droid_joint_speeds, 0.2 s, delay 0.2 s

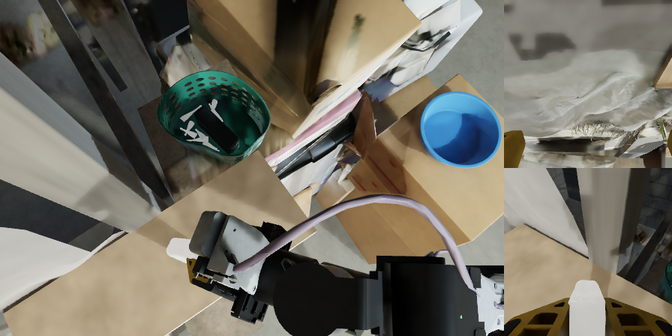R joints 55 93 133 -67 14 12, 257 -10 361, 69 58 -43, 61 -79 -8, 18. L joints 41 40 65 -65 33 25, 192 362 191, 84 2 -54, 3 -100 0, 94. Camera 204 -45 859, 21 -13 -97, -53 -85 0

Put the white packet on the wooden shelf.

[0.01, 0.01, 0.00, 0.02, 0.02, -0.02, 0.66, 0.00, 0.00, 0.00, 0.00, 0.00, 0.00, 0.00]
